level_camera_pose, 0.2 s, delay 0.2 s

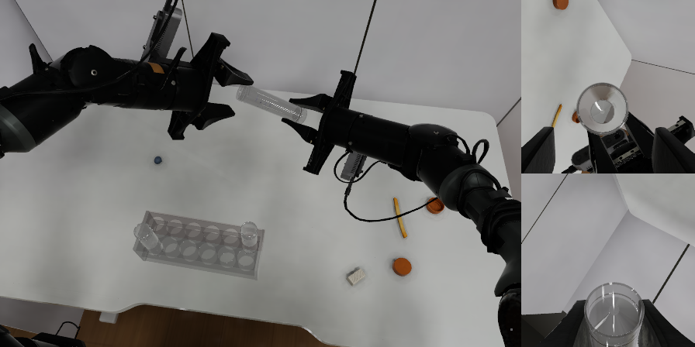R 56 491 396, -73 35 59, -35 54 -76, 27. L -40 430 383, 70 58 41, 48 -81 34, 53. Camera 749, 0 87 50, 100 0 0
R514623349427535559465554424027 L490607346570558541548419534053

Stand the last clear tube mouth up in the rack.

R514623349427535559465554423021 L493611348570558541547419535054
